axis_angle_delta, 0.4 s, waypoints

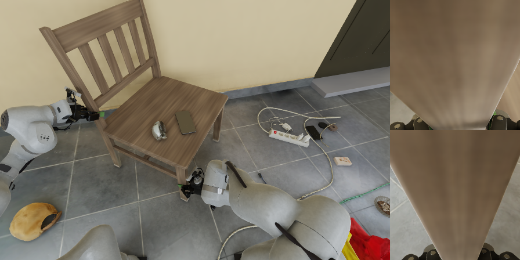R 364 42 193, 46 72 -52, 84 -54 -1, 32. L 593 446 502, 69 -49 -53, -56 -83 4, 57. Camera -103 10 1146, 66 -4 -75, -3 -100 2

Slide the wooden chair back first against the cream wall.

right position: -0.2 1.4 0.6; rotation: 0.80 -0.44 0.41 0.7; gripper: 0.0
left position: 0.7 1.2 0.6; rotation: 0.03 -1.00 0.05 0.9; gripper: 1.5
